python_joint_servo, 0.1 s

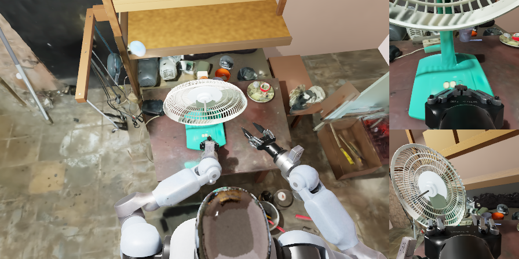R joints -70 35 29 127 69 -18 0, 502 -146 305, 80 58 -14, 54 -80 -25, 62. L joints 28 -70 32 -96 -66 20 -65, 585 7 55, 82 -3 -57, -3 -100 0, 0. Camera -49 58 1258, 49 2 -87, 2 -100 -1
right.servo_j([-1.217, 0.616, 0.499, 2.208, 1.200, -0.311, -0.007])
right.gripper.move(0.062)
left.servo_j([0.494, -1.227, 0.555, -1.681, -1.159, 0.355, -1.140])
left.gripper.move(0.000)

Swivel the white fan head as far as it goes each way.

left.servo_j([0.502, -1.231, 0.587, -1.690, -1.037, 0.259, -1.159])
left.gripper.move(0.041)
